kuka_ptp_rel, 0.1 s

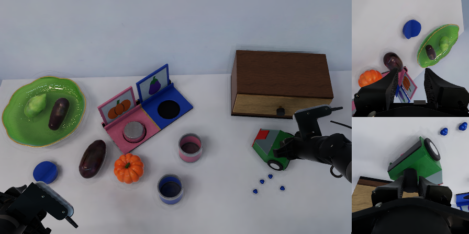R joints -4 95 -43 36 18 -49, 356 -285 75, 49 13 -86, -24 97 1, 24. L joints 6 37 -28 2 45 48, 192 320 193, 64 12 -76, 51 68 53, 38. Camera 3 2 855, 49 1 -87, -1 -100 -2

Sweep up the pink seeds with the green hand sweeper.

R: PTP_REL {A1 -1.92, A2 -0.64, A3 0.85, A4 1.80, A5 0.62, A6 -3.49}
R: GRIP(8.9)
L: GRIP(37.5)
